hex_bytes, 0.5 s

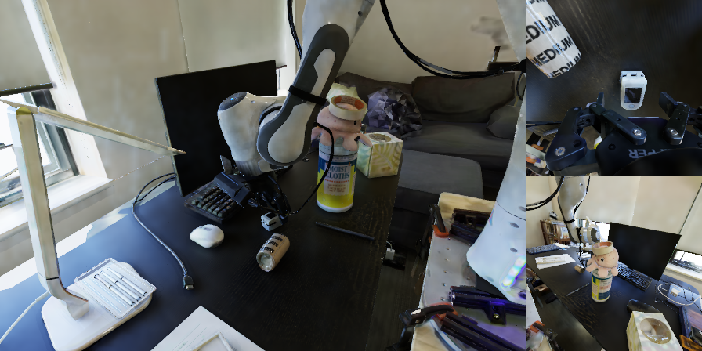R 9 451 661, 23 96 15, -58 2 81, 88. Camera 483, -2 44 90, 100 5 0

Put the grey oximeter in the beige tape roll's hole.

8007F87FD800800800002
